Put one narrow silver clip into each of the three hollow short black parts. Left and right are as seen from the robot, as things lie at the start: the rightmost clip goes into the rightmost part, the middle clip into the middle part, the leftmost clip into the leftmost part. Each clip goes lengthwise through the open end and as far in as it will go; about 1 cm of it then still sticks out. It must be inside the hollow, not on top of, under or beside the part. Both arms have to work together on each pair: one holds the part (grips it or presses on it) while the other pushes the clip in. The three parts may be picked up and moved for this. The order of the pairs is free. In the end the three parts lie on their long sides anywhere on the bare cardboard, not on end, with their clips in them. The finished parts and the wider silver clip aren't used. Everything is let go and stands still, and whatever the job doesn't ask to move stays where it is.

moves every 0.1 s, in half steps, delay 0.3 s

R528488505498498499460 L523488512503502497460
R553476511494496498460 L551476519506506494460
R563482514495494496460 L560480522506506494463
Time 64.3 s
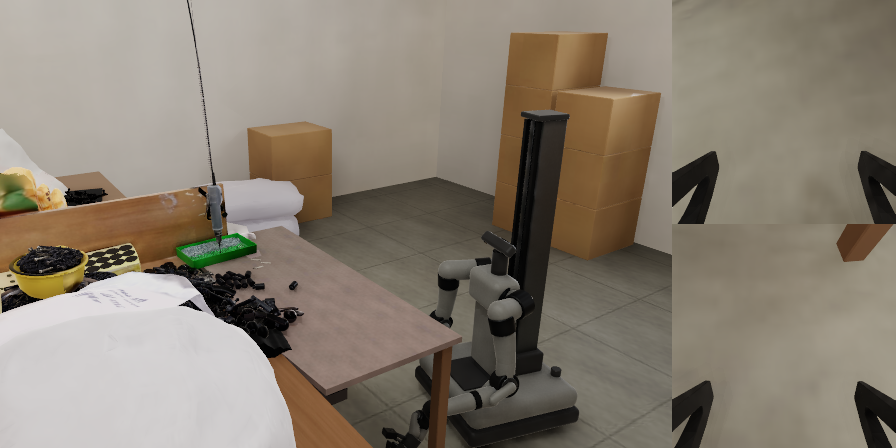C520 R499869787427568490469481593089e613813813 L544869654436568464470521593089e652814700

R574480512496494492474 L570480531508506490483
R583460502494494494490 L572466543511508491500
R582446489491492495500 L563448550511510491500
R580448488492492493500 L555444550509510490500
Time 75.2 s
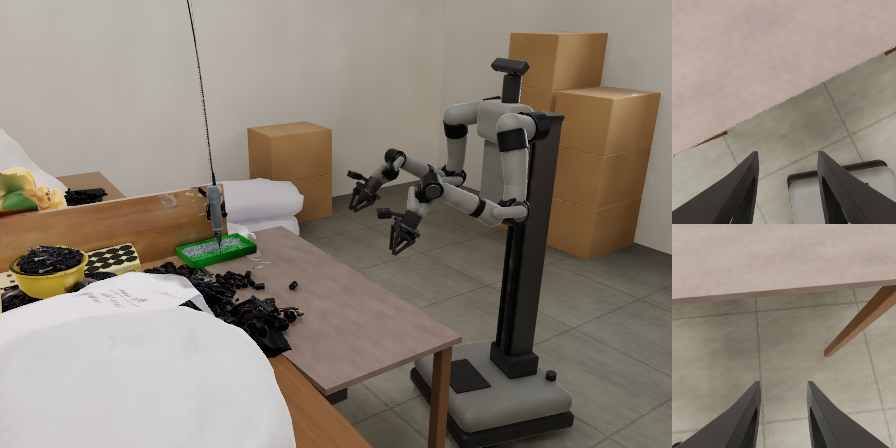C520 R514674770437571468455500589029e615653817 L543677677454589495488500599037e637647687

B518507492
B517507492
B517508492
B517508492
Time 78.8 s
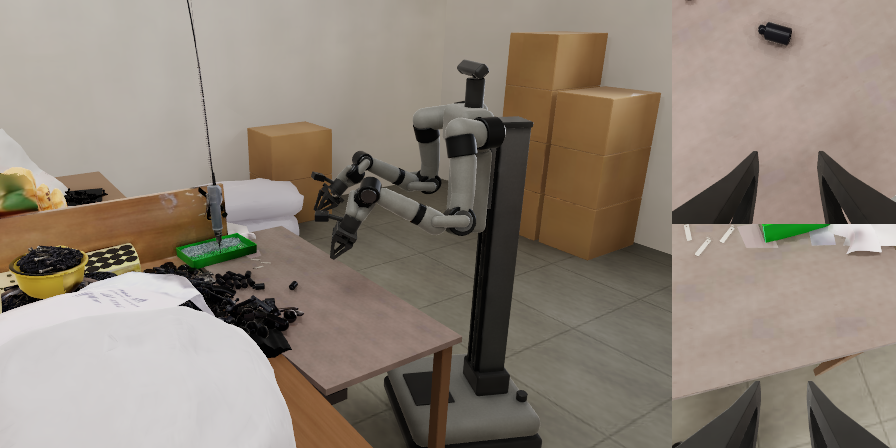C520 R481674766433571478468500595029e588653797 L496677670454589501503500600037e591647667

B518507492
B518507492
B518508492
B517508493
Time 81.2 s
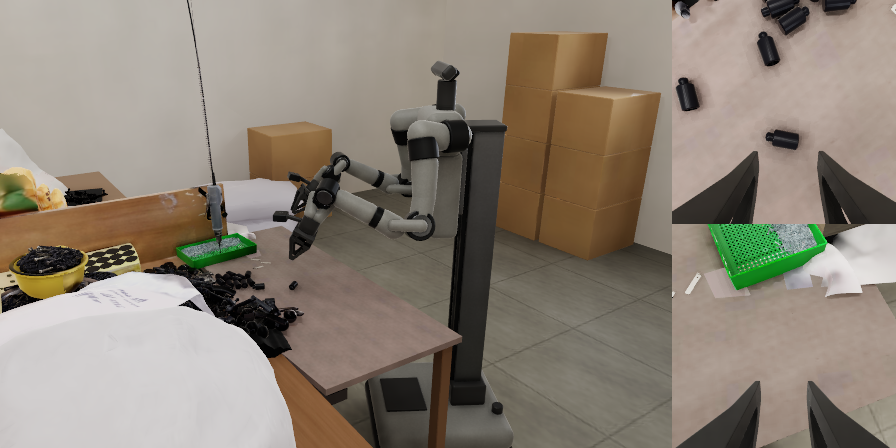C520 R460674765431571484477500597029e569653787 L466677668454589505512500599037e560647657

hold
R487504473500496502500 L491502486500498498500
R477512447500490502500 L483508471500494496500
R469514432500486502500 L476506467500492498500
R474496469502494504500 L483500477
R474498467502494502500 L485500475498494500500e490496509
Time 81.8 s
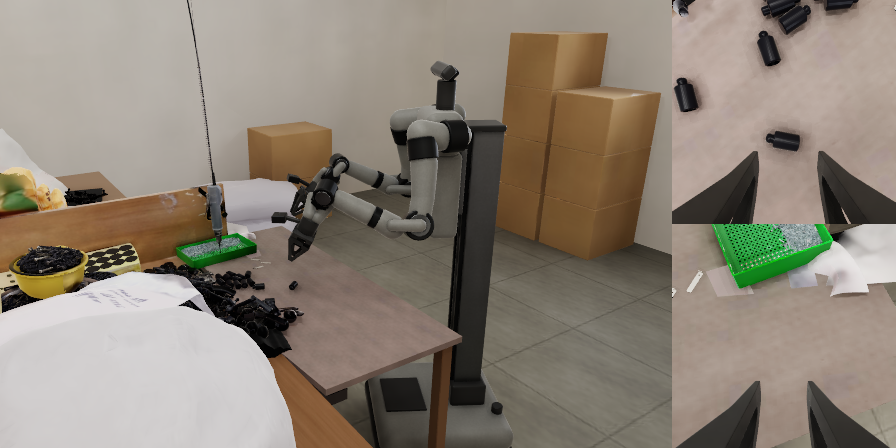C520 R459677762432572482475500597029e568653787 L465678668456590506511499599037e559646657

R470506450500490502500 L482506469498492498500e485496511
R465510432500486502500 L478506469500492498500
R463506438500488502500 L475506471502494498500
R463506436500488502500e461488472 L474504465500492500500
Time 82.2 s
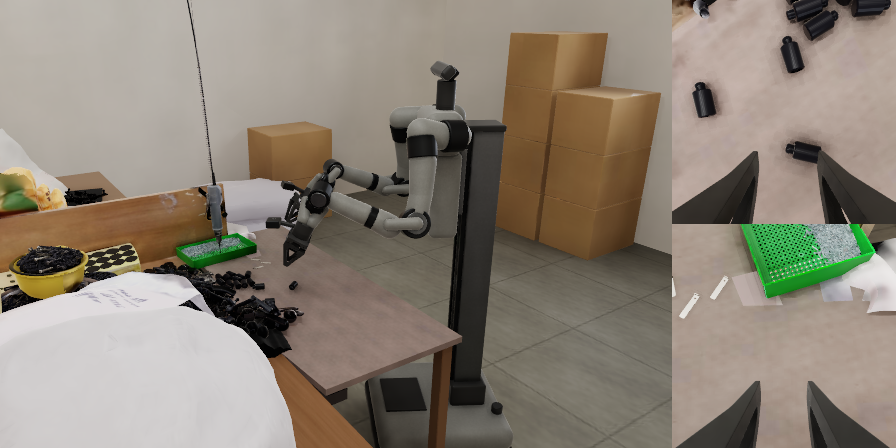C520 R454680752434572478468500595029e563652785 L461680662457590503507500600037e556645656

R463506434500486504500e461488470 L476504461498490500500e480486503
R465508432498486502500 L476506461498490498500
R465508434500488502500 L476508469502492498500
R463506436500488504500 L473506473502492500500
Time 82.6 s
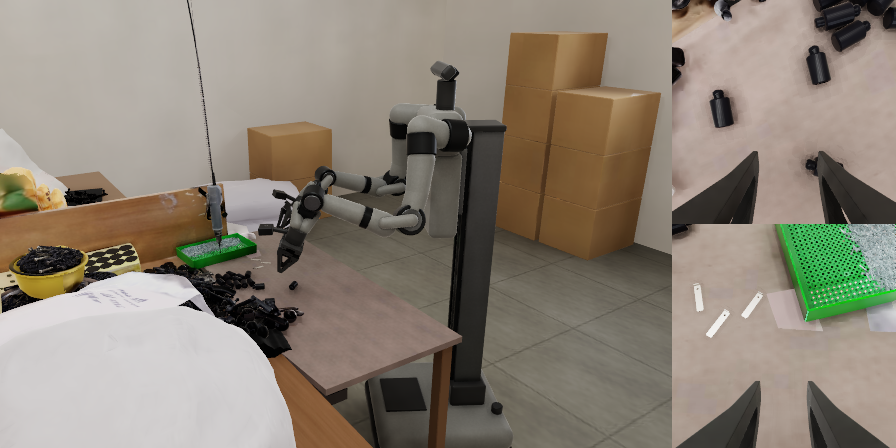C520 R448684740436572473460500592029e555650781 L457683656459591501501500600037e552642656

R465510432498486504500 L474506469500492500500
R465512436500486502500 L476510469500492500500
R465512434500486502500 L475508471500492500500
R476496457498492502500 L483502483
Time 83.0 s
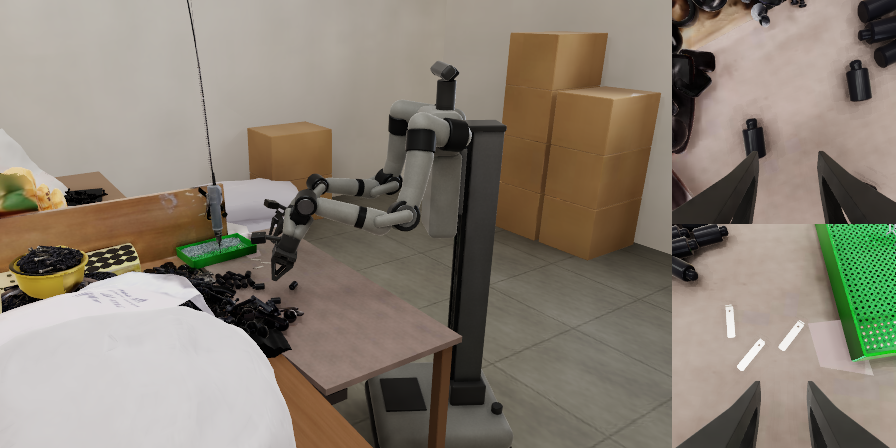C520 R442689727438571466452500588029e548647775 L453686649461592498495500600037e548639656

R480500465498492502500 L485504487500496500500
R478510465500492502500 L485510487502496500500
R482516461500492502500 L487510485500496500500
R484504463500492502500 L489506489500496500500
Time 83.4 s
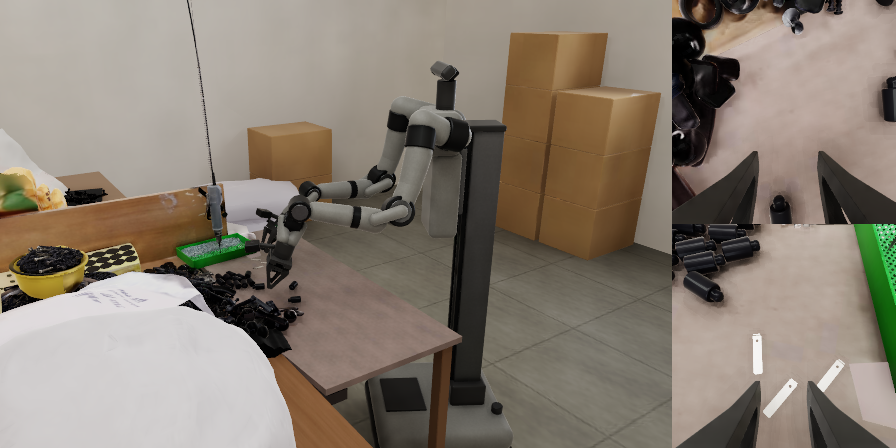C520 R437692716441571461446500584029e541643769 L450689644463593496490500600037e544635656

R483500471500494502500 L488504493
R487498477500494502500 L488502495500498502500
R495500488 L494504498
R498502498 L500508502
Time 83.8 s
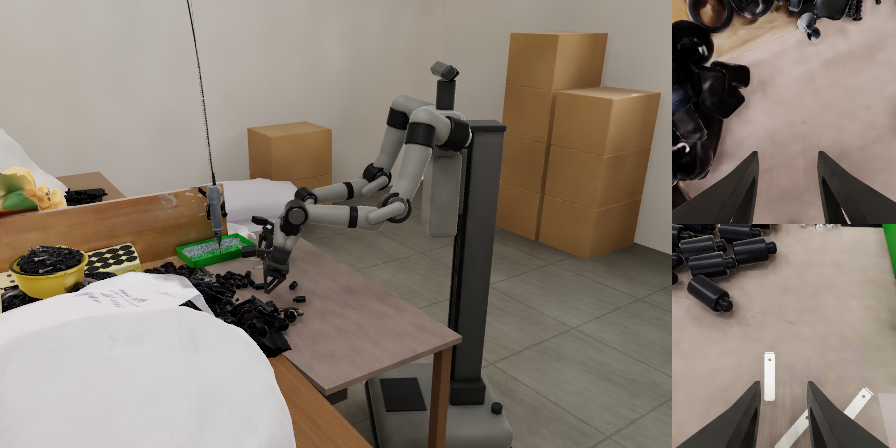C520 R435697711443571459442500581029e537640765 L449692641464593495488500599037e542633656

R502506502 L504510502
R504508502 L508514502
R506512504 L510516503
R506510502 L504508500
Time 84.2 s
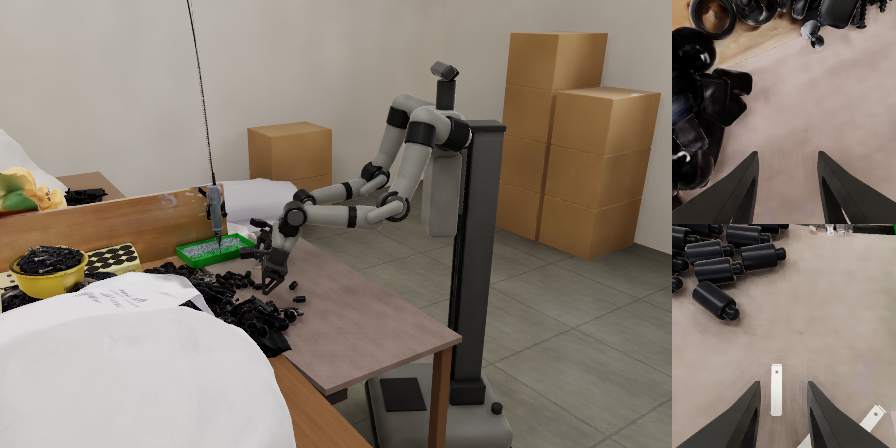C520 R434698708443571458440500580029e535639763 L448693641463593495487500599037e541633656

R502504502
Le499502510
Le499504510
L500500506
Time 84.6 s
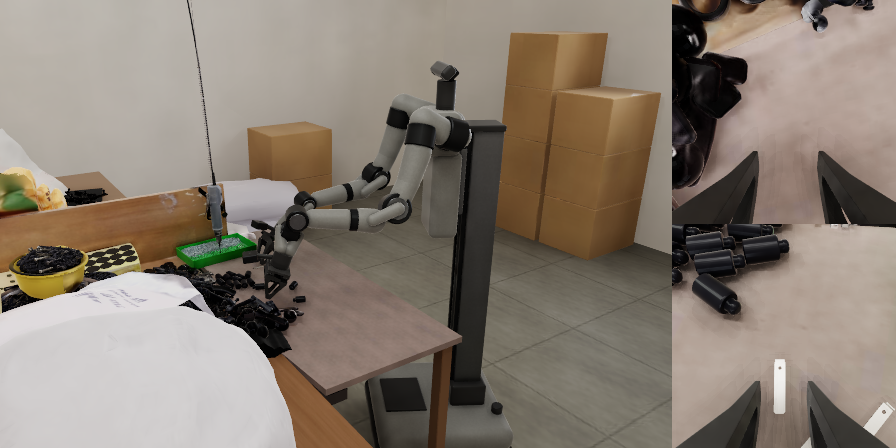C520 R435700708443571458440500580029e536639763 L449696641464593495486500599037e542634657

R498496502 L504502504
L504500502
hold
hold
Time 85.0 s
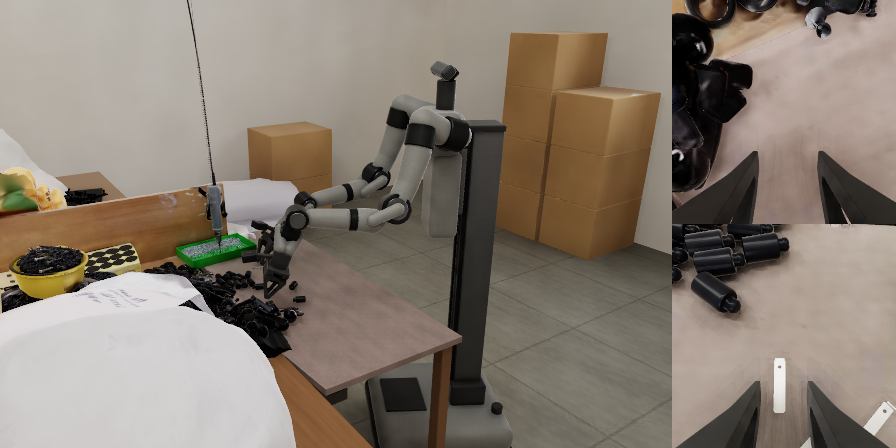C520 R435700708443571458440500580029e536639763 L449696640463593494486501599037e542635657

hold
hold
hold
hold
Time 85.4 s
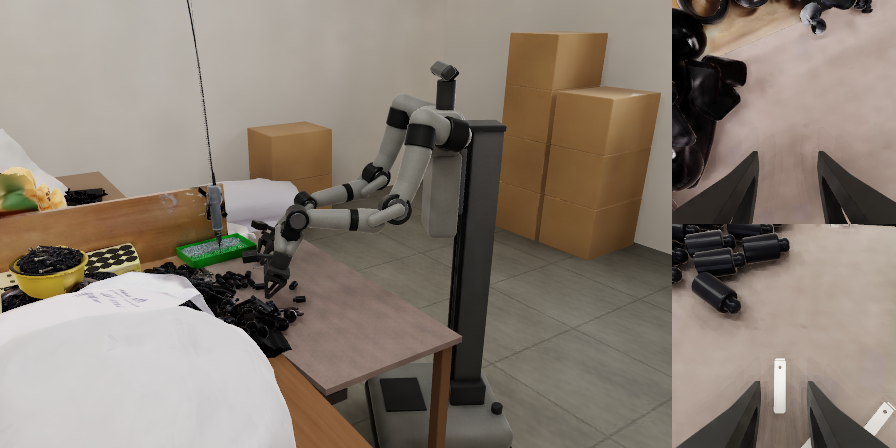C520 R435700708443571458440500580029e536639763 L449696641463593495487500599037e542635658

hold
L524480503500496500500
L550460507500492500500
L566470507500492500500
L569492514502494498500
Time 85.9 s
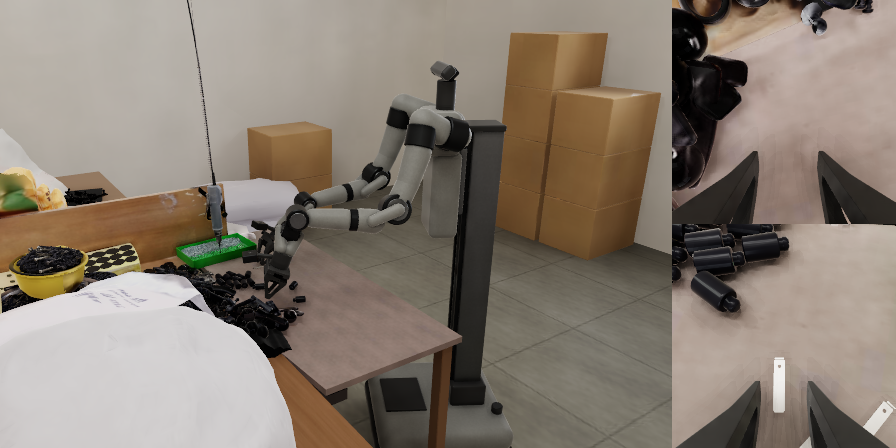C520 R435700709443571458440500580029e536639763 L449696641463593495487500599037e542635658

L554504511502494498500
L542512508
L536512508500496500500
L532512506e525520525
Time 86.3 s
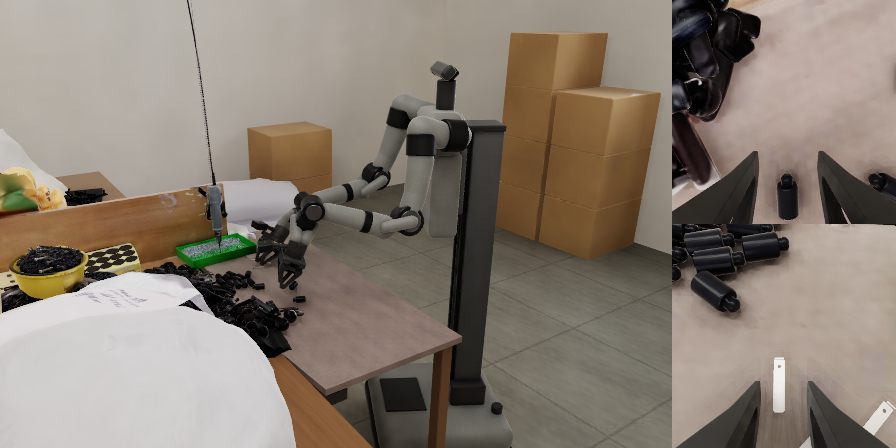C520 R435700709443571458440500580029e536639763 L461689642463593493481500598037e552645661

L528512505500496498500e519516525
L520508509
L512508507
L508510502
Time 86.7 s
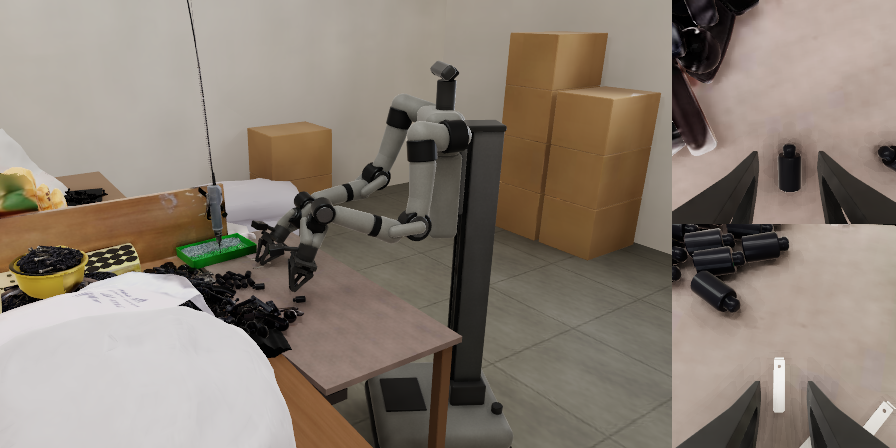C520 R435700709443571458440500580029e536639763 L468692643463593492479500598037e558650664

L506512502
L504510502
L502510502
L500504500
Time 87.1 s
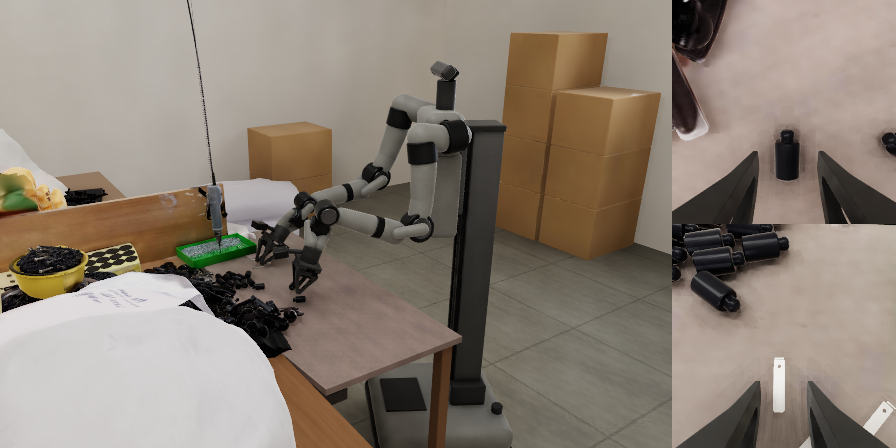C520 R435700709443571458440500580029e536639763 L471694644465593492478500597037e560651666

hold
L496498500
L496498500
L496496498
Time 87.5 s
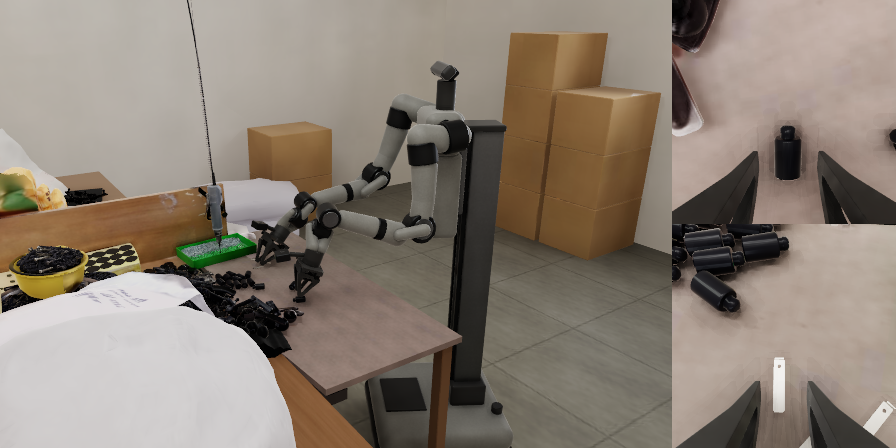C520 R435700709443571458440500580029e536639763 L472696644465593492477499597037e562652667

L498496498
hold
hold
hold
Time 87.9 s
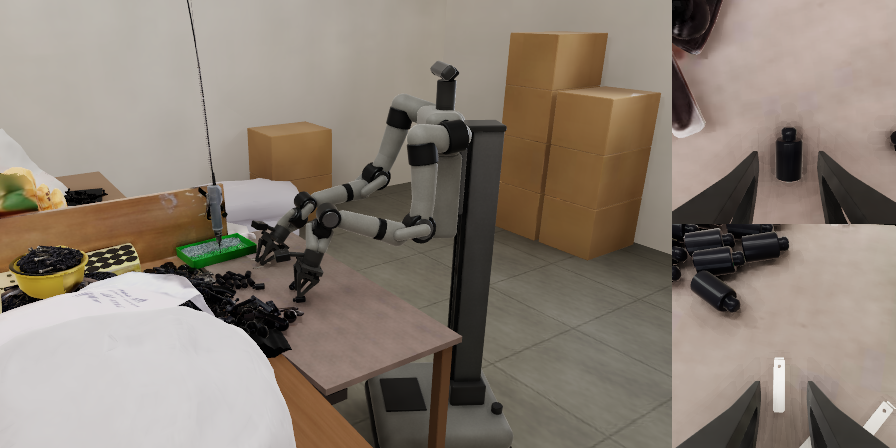C520 R435700709443571458440500580029e536639763 L472696644464593492477500597037e562652667

R504502502500500500493 L500506500
R506508504500500500493 L502516500
R506510504 L504522500
R506510502 L506526500
R506510502 L504522500
R506512502 L504518500
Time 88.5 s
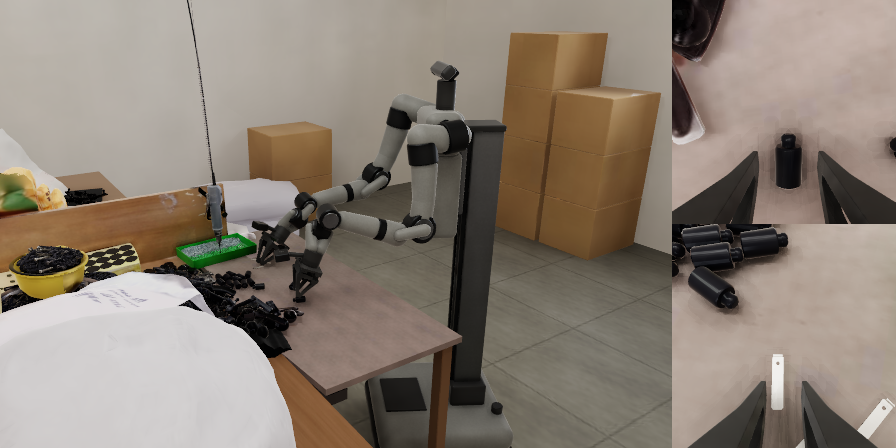C520 R435701709443571458440499580022e536640764 L471696644462592492477500597037e562652667

R510512506 L504514500
R512510507 L504512500
R510506504500502498485 L502508500500502498462
R506504502500502498485 L504504500500502498462
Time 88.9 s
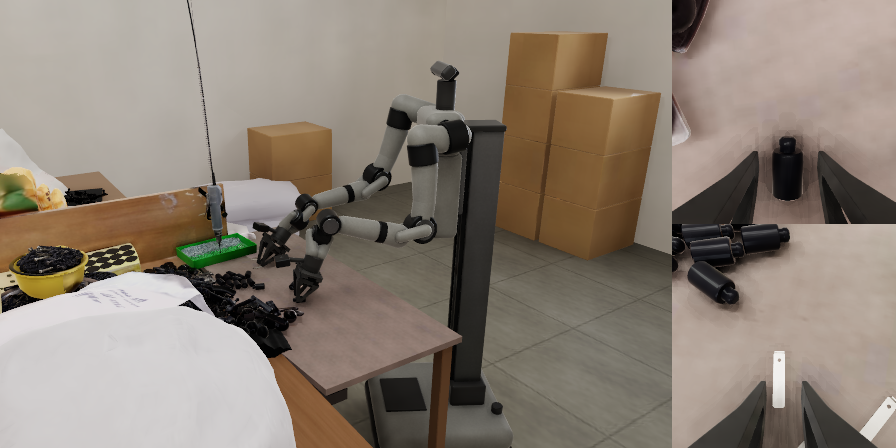C520 R435702709443570457440499580022e537640764 L471700644463592492477499597037e563653667

R504504504500502498494 L502500498500502500477
R504504504 L502500498500502500481
R504504504 L502500498500500500481
R504504504 L502500502500500500481
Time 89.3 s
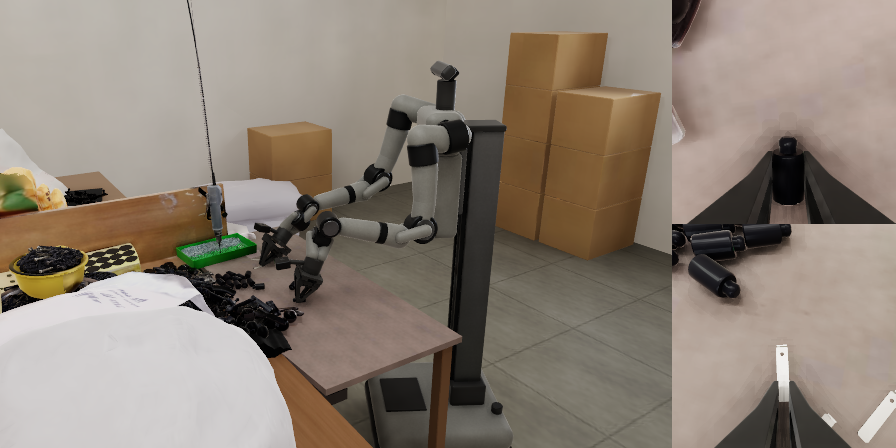C520 R436702709443570457440499580006e538641764 L471702644463593492477499597019e563653667

R503492510491504490507 L489478519512496501490
R501476514481508481500 L478458535522492501490
R497476514483506485500 L474458537520494501490
R498468504483506489500 L462464542520494505490
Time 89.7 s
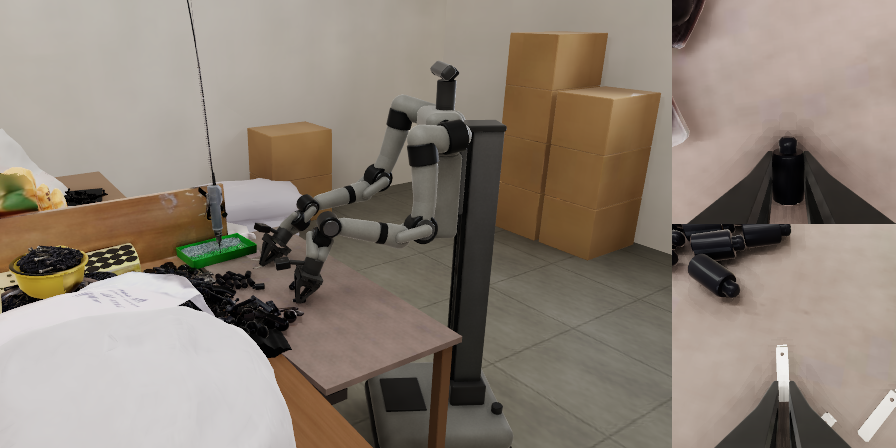C520 R437702709443570457440501580006e538641765 L471702644464593492477499597019e562652667

R504462498479506485500 L459472552524492503490
R500462500481506487500 L466480548522494501490
R506468496481506487500 L459478552522494503490
R517470489477508483500 L457482554524490503490
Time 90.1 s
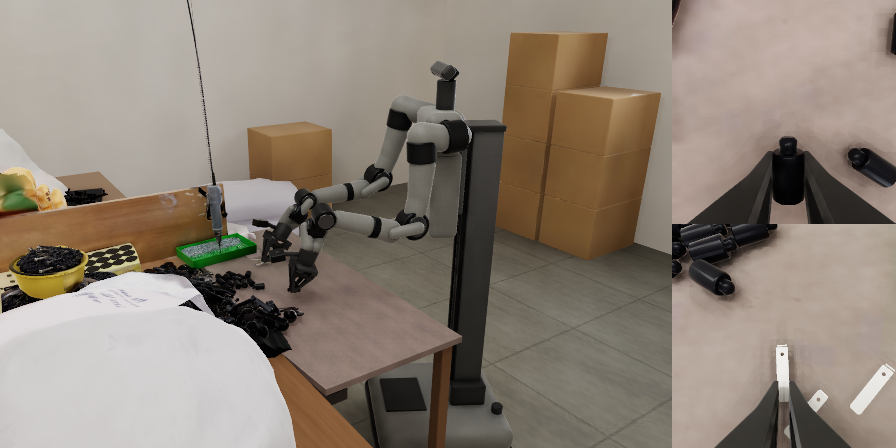C520 R438699712450572452446518582006e538641766 L466696651462593503473486595019e556651672

R513472487481506487500 L463484552520492501490
R513472481481506487500 L459482550518494503490
R515468475477508483500 L453484552522492503490
R511472481481508487500 L460486546520492503490
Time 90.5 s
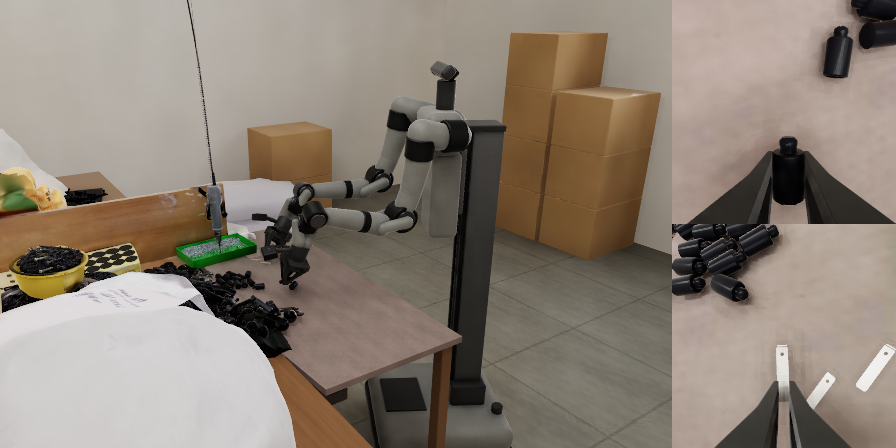C520 R441695713456571445454534582006e539643766 L459694662461591516468470590019e548647679

R511474479481508489500 L459484550518492503490e464466538
R517476475479508485500 L455488554522490503490
R513478479483508487500 L459486554520494505490
R511478475481508487500 L459484556520494505490
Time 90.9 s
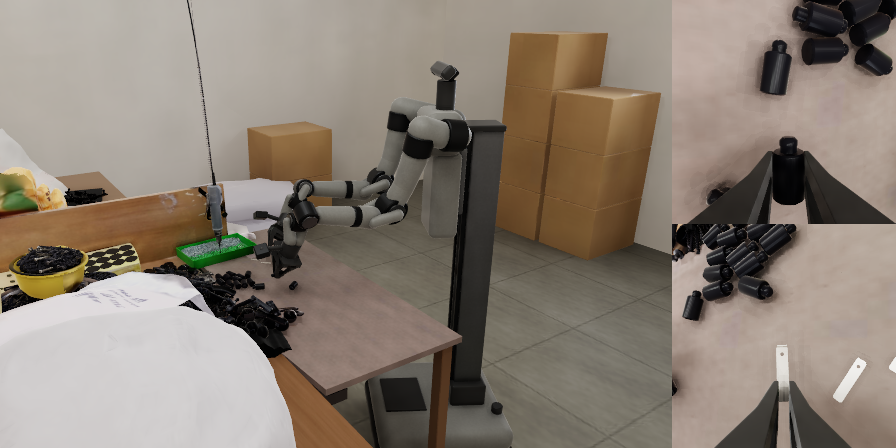C520 R444692710460569439461547579006e540644764 L453694670460588526465459584019e542643685

R513478475477508485500 L457488556524492503490
R513480477481508487500 L459488552522494503490
R507482478485506489500 L466482548518494505490
R503482478484506491500 L472484541514494505490
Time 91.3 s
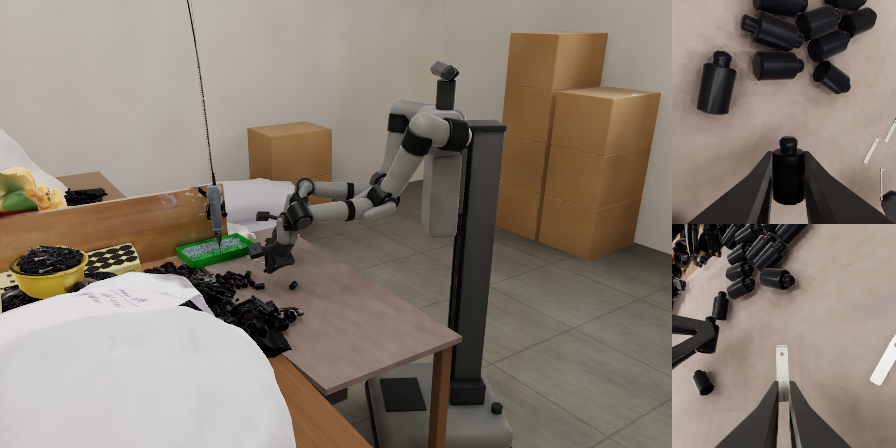C520 R449690706465564432473563573006e542646759 L445694680456583535459447575019e536636691

R501484482486506491500 L476488537514496503490
R505490482488504491500 L480490531512498501490
R501490486490504494500 L483488519508496502490
R499490488492504496500 L483486517506498502490
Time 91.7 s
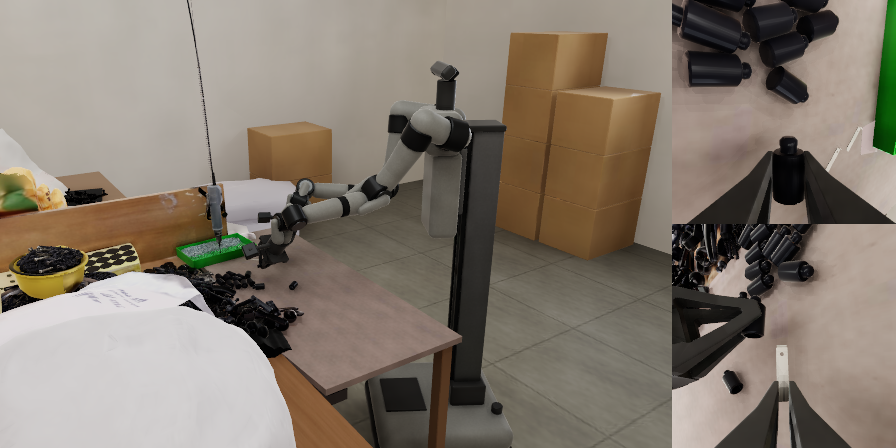C520 R451688703467560427482572567006e543646755 L440693688453578542457438566019e532631693

R499492490494502498500 L489490515
R495494490e492492506 L492490506
R486494491 L496492500
R478496497 L494490498
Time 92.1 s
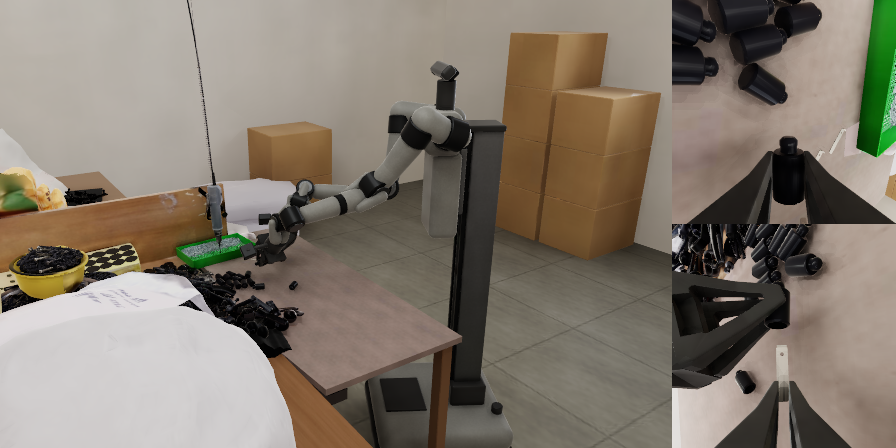C520 R452688701468558425486575564006e543646752 L438693693453575546456435562019e530628693

R478488495 L498494500
R484488495 L498494500
R490490496 L498494500
R492490498 L498496500
